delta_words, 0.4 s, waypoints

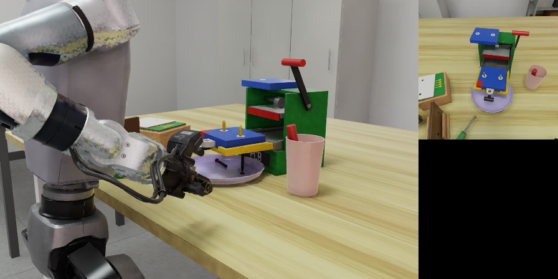R -12 225 634, 50 50 71, -81 0 58, 21. L -237 215 1126, 74 2 67, 1 -100 1, 14. Camera 291, 0 22 97, 100 0 0

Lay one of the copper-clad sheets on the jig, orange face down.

R right 0 tipaway 0 close 1 L right 1 up 2 away 1 tipaway 0 close 14
